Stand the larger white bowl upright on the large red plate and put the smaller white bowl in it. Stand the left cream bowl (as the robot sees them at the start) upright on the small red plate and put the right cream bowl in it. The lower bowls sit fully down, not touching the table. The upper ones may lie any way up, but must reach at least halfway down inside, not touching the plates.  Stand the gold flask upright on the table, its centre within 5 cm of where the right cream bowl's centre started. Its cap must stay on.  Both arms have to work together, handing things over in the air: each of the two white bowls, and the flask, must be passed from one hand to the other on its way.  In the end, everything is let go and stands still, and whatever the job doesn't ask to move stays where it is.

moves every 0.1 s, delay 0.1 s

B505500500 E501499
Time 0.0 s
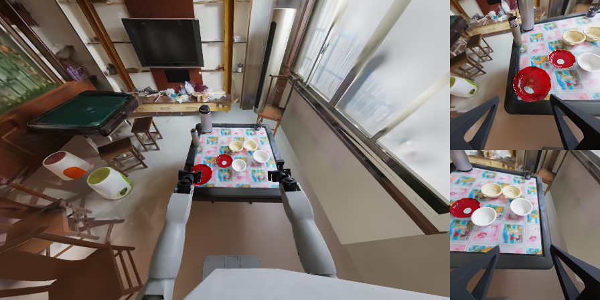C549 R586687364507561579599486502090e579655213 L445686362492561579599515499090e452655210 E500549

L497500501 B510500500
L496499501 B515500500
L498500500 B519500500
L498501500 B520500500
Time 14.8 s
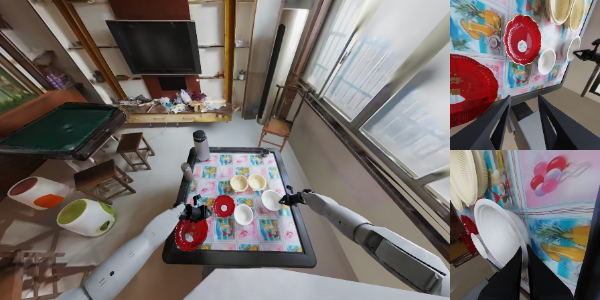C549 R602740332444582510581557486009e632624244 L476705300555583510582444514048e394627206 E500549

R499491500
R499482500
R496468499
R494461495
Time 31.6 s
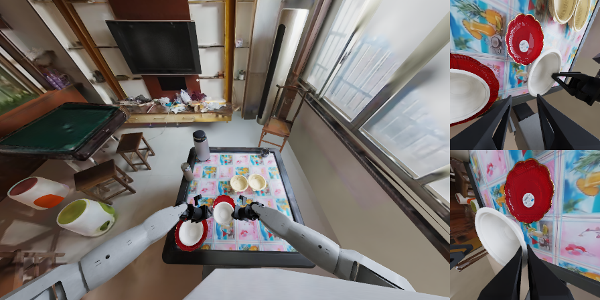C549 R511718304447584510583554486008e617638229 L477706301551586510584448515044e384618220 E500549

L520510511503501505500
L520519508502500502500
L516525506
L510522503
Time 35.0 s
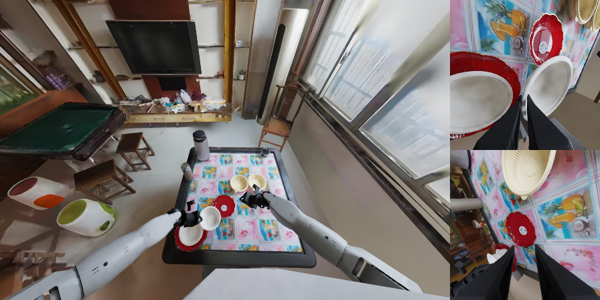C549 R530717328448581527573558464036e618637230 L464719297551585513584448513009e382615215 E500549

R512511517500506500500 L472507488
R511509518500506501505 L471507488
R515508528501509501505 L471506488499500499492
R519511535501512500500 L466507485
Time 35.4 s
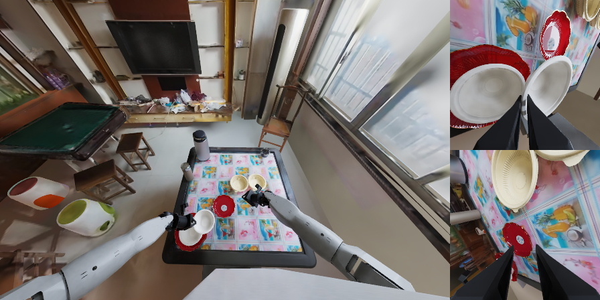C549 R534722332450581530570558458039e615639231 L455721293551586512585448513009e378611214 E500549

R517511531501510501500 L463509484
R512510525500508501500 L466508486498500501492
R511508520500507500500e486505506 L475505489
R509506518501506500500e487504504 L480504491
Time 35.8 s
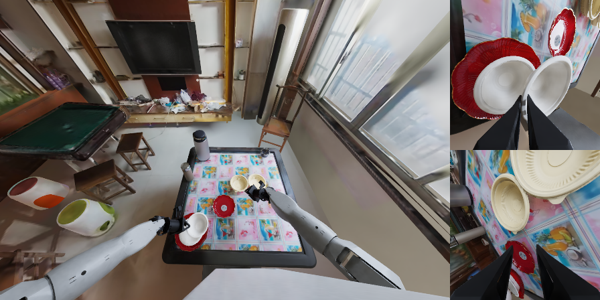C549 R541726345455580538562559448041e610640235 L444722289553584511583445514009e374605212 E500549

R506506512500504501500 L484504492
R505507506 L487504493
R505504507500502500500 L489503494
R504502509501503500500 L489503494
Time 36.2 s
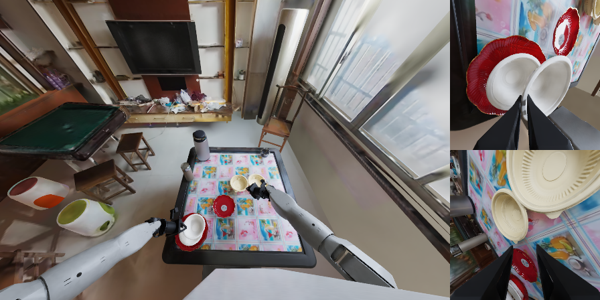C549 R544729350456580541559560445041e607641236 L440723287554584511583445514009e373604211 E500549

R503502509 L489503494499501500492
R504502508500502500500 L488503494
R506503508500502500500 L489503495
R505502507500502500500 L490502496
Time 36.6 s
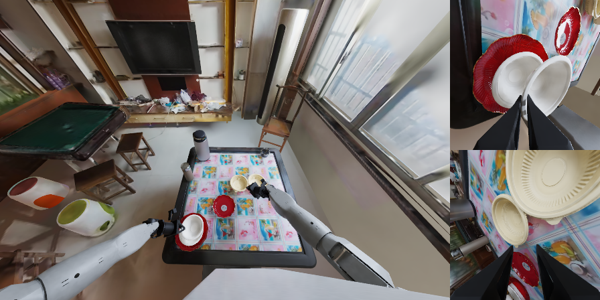C549 R545729352457580542557560444041e606641238 L438724286554583510582445514009e372603211 E500549

R503501504 L492502496
R501500502 L494502496
R501500502 L496502497
R501501502 L496502497
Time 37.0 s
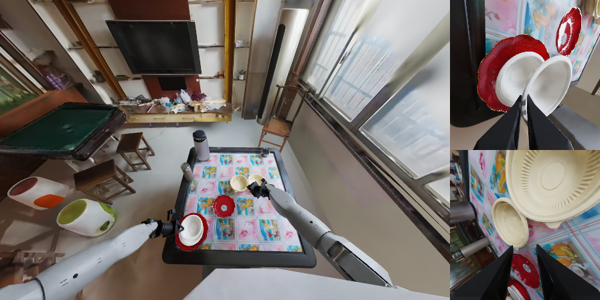C549 R545730353457580543556560443041e605641238 L436724286554583510582445514009e372602211 E500549

R502500501 L496502497
R501500501 L497501497
L498501498
hold
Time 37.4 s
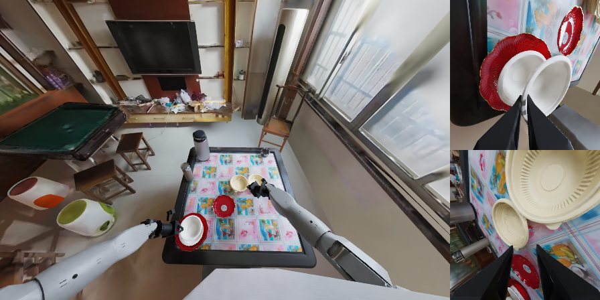C549 R546730354458580543556560443041e605641239 L436724285554584510583445514009e372602211 E500549

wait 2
R498505502 L500505500
R496510504 L500511500
R491516509501501500500 L499520499
R487520511 L503524499
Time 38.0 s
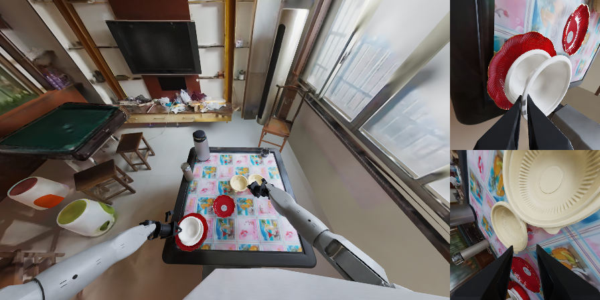C549 R546732356458580544555561442041e603641241 L432727284552585509584447514009e372603210 E500549

R485521510 L506520501
R485518510 L506514503
R490512510 L504507504
R493508507 L501505504
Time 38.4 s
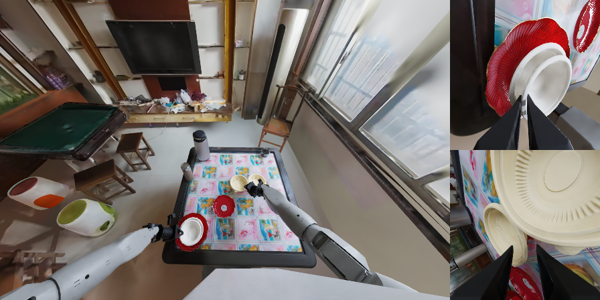C549 R542740360458579545554561442041e595642246 L433735281553585508583447514009e376608211 E500549

R495504503500499500460 L502501504501499499514
R498503499499499499460 L502500504500499499511
R499501499500499499474 L503500502500500499509
R500501499500499500491 L502500502
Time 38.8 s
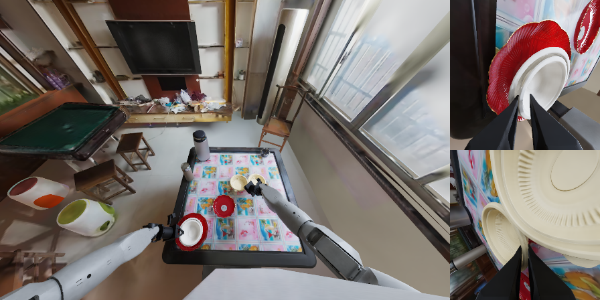C549 R540741361458579545554561442010e592642249 L433736282553584509583446514019e376608211 E500549

R500501499500500500491 L502500503
R500501498500500500491 L502500503
R498499498 L498493501
R497498499 L493487500
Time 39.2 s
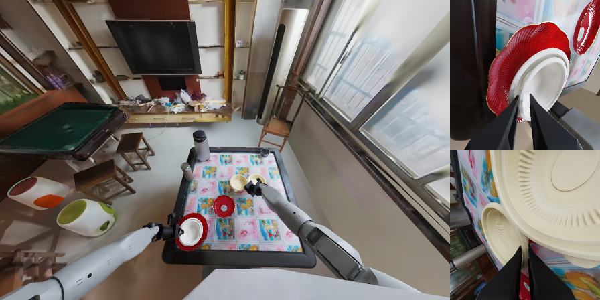C549 R540741361458579544555561443010e592642249 L433736282553584509583446514019e376609211 E500549

R495491500 L487478504503499502507
R494485500 L479473509505499504507
R494478500 L481480519509498506512
R497474499 L489488529513497508509
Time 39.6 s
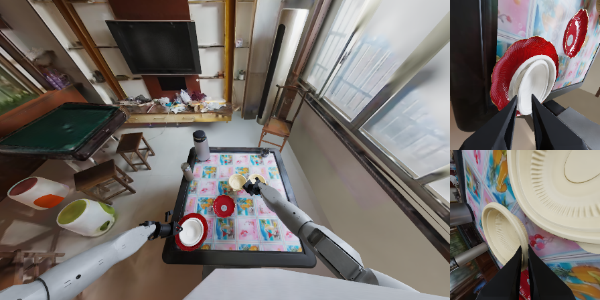C549 R536737361458579544555561443010e593642248 L430728287552584514584447512027e372603210 E500549

R503482500e506502490 L497494521510497505505
R501486496500500500491e504503489 L506495520509498504508
R495487490499498499491 L502497525512497507508
R491489489 L502497522510498505505e506510496
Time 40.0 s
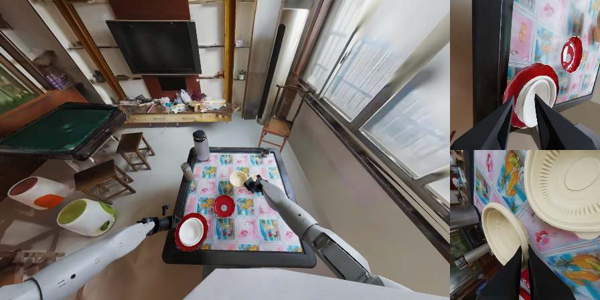C549 R538729362459580545555561443010e596642244 L426724298541586531588454508038e371602210 E500549

R490495486500498501491 L504496524510498504509e508512496
R488498480500497501491 L501497528513497507508
R489501481500497500491 L503498521510497505500
R489503479500496500491 L503497522509497505508
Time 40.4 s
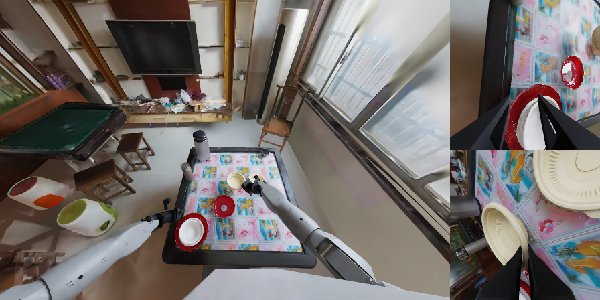C549 R532726356456579543557562445010e597643241 L426722310533582547592461505048e374606210 E500549

R489502478500496500491 L499495531513497507508
R492500483 L502495526511498505505
R491501482500497500491 L502495528511497505509
R487501478500496500491 L499494534513497507508
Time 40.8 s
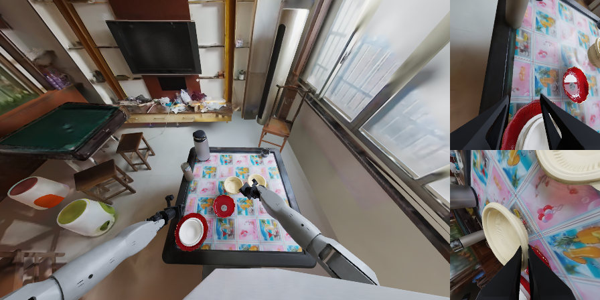C549 R528727349454579541559562448010e598644236 L427721319525577559595468502057e378610211 E500549

R490501482500497500491e498504487 L500495527511497505500
R489501481500497500491e497504486 L503494528511497505508e515518503
R487502477499496500491 L499495533513497507508
R487499482500497500491 L501498525510497505505
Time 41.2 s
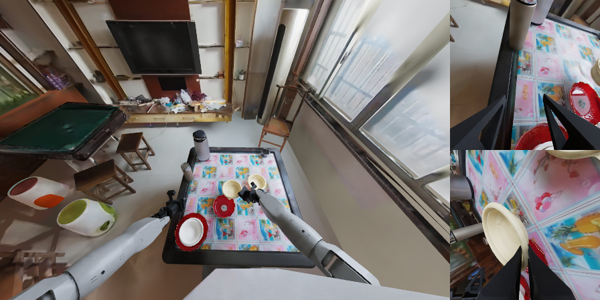C549 R525728343453579539562561450010e599645232 L426719329517569571597475501066e381615212 E500549

R487500481500496500491 L504498524510497505509
R486500478500496500491 L500494532514497507508
R490500482 L500495528511497505500
R489501480500497500491 L502494529511497504508
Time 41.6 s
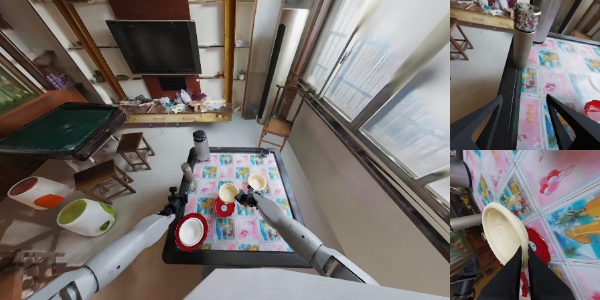C549 R518727335450579536565561454010e599646229 L425717342506555583599485503077e389622216 E500549

R489502480500496500491 L501493531513497506508
R491500484500497500491 L498496527510496506505
R492500485500497500491 L504496523508498504506
R492500486 L503496520508498504506
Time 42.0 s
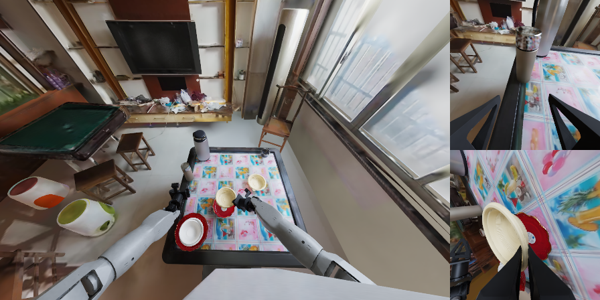C549 R514727328449579534567561457010e599646225 L424715353499542591600492505086e396628220 E500549

R493500488500498500491e497502490 L500497519507498504500e518512508
R494501489 L500497515506499503500e516510506
R495501489 L502498511505499501500
R496499494500499501491 L501500507503499501500
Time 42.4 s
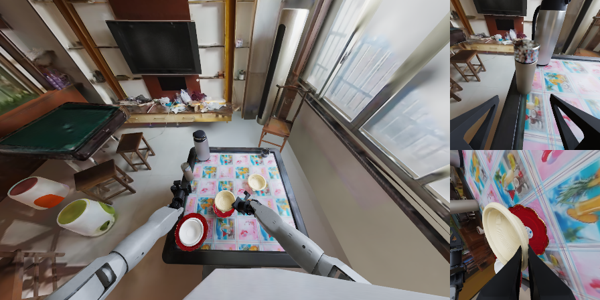C549 R513729323449580532568560459010e599646223 L424714359494533594600497507090e402632224 E500549

R495498496 L501499507503499502500
R496499496 L501498508503500502500
R496499495500499500491 L500498509503499501500
R496500493 L500498509503499502500
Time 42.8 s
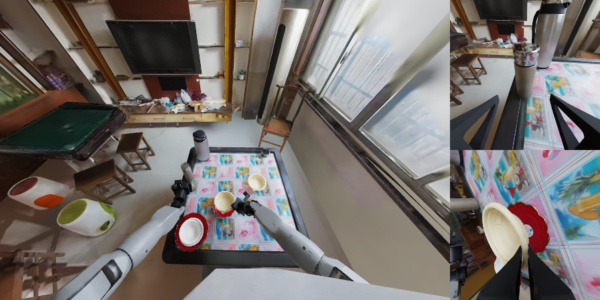C549 R512728322449580532569560459010e599646222 L424713362493529595600498508090e404633225 E500549

R496500495 L501498507503500501500
R498500497 L501498504
R498499498
R498499499
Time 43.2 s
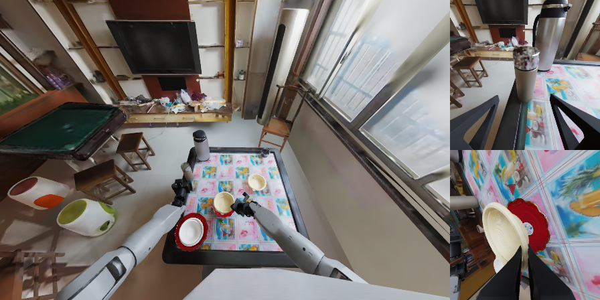C549 R512728321448580531569560460010e599646221 L424713364492526596600499509090e406634227 E500549

R499499499
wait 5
R499506500
R498512500
R497520501
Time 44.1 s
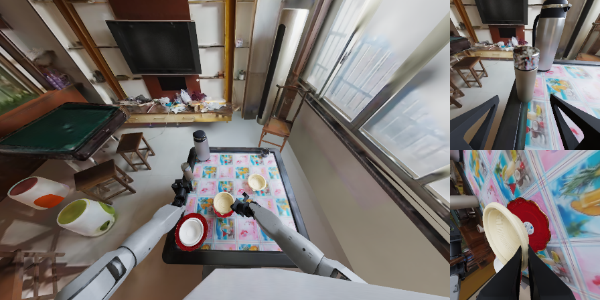C549 R511728320448580531569561460010e599646221 L424713364492526596600499509090e406634227 E500549

R497526502
R498521504
R499513505
R500508504
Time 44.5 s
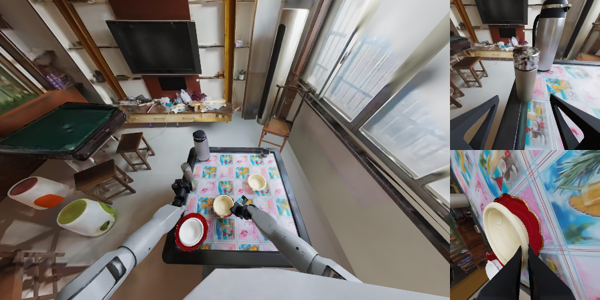C549 R510739319448580530569560459010e595647223 L424713364492526596600499509090e406634227 E500549

R499505503
R500503502500500500521
R500501502501500500521
R500500502501500500516
